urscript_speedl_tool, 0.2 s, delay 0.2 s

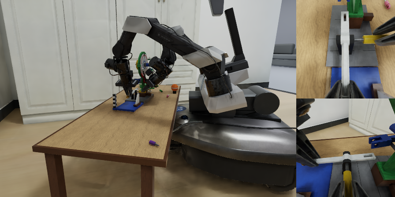R -27 222 1049, -70 67 23, 31 -1 95, 12. L -102 237 1000, 12 93 34, 95 -1 -31, 11. Camera 600, 0 25 97, 100 0 0

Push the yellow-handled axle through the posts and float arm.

speedl(in_tool([-0.003, 0.000, -0.001, -0.01, 0.00, -0.03]), a=5) # right
rq_move(255) # right
speedl(in_tool([0.000, 0.000, 0.000, 0.00, 0.00, 0.00]), a=5) # left
rq_move(229) # left
